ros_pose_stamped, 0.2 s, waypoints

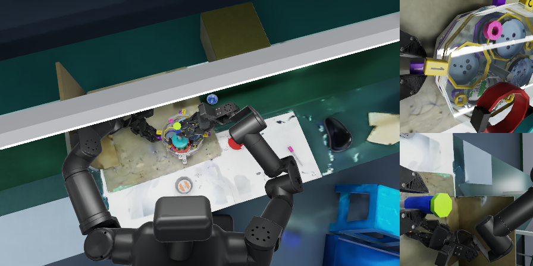R 435 56 293, -22 84 -49, 97 26 0, 24. L 476 191 33, -20 -58 -79, -94 -11 31, 27. Camera 76 -48 1329, 32 1 -95, 6 -100 1
right_pose: {position: {x: 0.4352, y: 0.0556, z: 0.2926}, orientation: {x: -0.525, y: -0.685, z: -0.309, w: 0.400}}
right_gripper: {position: 0.0240}
left_pose: {position: {x: 0.4765, y: 0.1910, z: 0.0334}, orientation: {x: 0.736, y: -0.596, z: 0.110, w: 0.303}}
left_gripper: {position: 0.0271}

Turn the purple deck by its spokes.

right_pose: {position: {x: 0.4350, y: 0.0559, z: 0.2928}, orientation: {x: -0.526, y: -0.685, z: -0.308, w: 0.400}}
right_gripper: {position: 0.0000}
left_pose: {position: {x: 0.4962, y: 0.1960, z: 0.0334}, orientation: {x: 0.699, y: -0.640, z: 0.092, w: 0.305}}
left_gripper: {position: 0.0259}
